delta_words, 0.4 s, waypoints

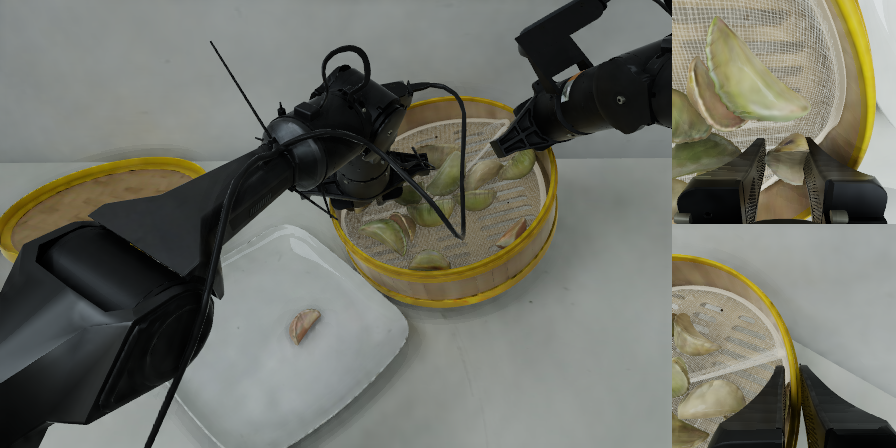R 214 387 535, -9 69 72, 86 -31 41, 9. L 27 471 502, 5 89 46, -98 13 -13, 28. Camera 531, -1 72 70, 100 2 0

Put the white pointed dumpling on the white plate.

R close 9 L left 1 down 5 near 1 tipnear 1 close 4
